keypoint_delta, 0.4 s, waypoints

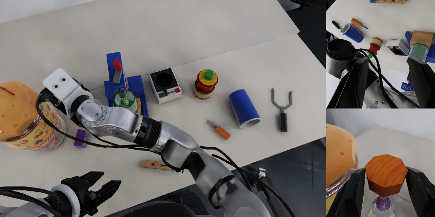R -264 478 267, -75 25 61, 63 0 78, 42. L -113 472 45, 49 74 46, -87 36 35, 43. Camera 680, 0 92 40, 100 0 0

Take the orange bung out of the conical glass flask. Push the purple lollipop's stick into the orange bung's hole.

R501532502510500510491500488 L500500500504499498496502502
